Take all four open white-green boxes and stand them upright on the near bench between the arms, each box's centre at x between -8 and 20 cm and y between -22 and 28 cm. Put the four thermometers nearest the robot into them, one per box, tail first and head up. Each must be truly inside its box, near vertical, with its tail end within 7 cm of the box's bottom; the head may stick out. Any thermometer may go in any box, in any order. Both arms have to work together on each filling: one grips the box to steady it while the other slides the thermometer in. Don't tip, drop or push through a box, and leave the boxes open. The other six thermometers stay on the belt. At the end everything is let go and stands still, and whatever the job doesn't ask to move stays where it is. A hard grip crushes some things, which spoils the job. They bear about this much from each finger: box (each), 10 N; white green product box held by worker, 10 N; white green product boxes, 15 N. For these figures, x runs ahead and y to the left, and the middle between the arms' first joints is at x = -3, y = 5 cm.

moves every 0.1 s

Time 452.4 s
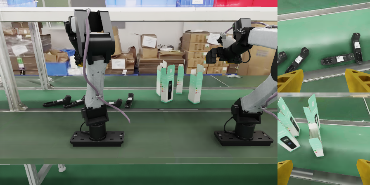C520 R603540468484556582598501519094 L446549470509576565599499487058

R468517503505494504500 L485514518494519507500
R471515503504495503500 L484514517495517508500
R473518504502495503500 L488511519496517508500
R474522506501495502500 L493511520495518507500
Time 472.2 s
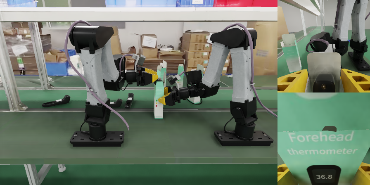C520 R530578449402521500499498600065 L530551448600495507507499400046

L500503499
hold
hold
hold
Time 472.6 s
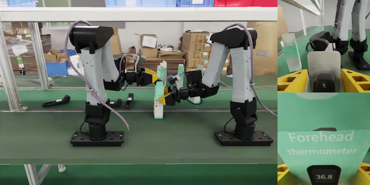C520 R530578449402521500499498600065 L530551448600495507507500400046

hold
hold
R500500500500500500529 L497489503502499499500
R500500501500500500529 L494478507505498499500
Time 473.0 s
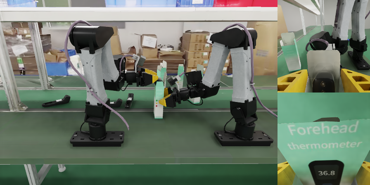C520 R530580448403523499499500600086 L530551448600496506506498400046

R505495503501502501514 L491468505506497499500
R511494503501503501500 L489459505508496498500
R515494503501503501500 L489464510502492501500
R517491505503502502500 L489472516494489503500
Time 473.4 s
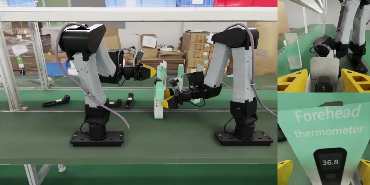C520 R533581447403525500501503600093 L528546449600499509509494401046

R516489505504501502500 L487478524494486505500
R516489502504499502500 L486480531496484507500
R516488501506498503500 L486490537495483508500
R517488501507498503500 L487495539496484509500
